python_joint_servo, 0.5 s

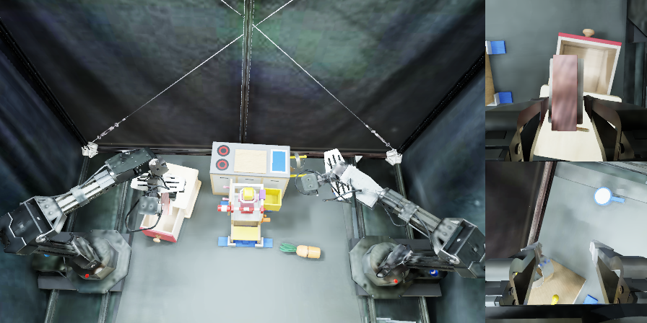R joints -44 -18 33 -23 60 -51, 270 -296 192, 43 -5 -90, -87 -30 -40, 56. L joints 40 -11 18 -9 87 134, 162 235 207, -19 -3 -98, 6 100 -4, 37. Camera -214 14 1245, 44 -1 -90, 2 -100 2
right.servo_j([-0.769, -0.312, 0.572, -0.399, 1.050, -0.888])
right.gripper.move(0.056)
left.servo_j([0.703, -0.191, 0.320, -0.156, 1.523, 2.344])
left.gripper.move(0.037)

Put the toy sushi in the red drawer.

right.servo_j([-0.902, -0.320, 0.619, -0.263, 1.013, -0.776])
left.servo_j([0.691, -0.232, 0.533, -0.109, 1.380, 2.488])
left.gripper.move(0.000)
